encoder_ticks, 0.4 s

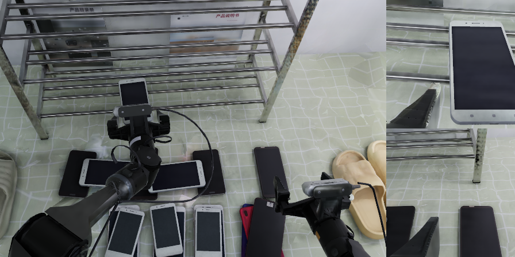R joints -10 50 -20 -62 -13 58, 292 -306 193, 92 2 -38, 2 -100 0, 100. L joints -38 126 -92 -89 -38 66, 538 45 119, 91 6 -42, 6 -100 -1, 100. Camera -2 5 903, 53 -11 -84, -10 -99 6
1939,2622,1825,1348,1905,2712,100,1620,3483,1004,1041,1618,2802,100

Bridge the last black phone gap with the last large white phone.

1939,2622,1825,1348,1905,2712,101,1646,3561,905,1017,1629,2839,101
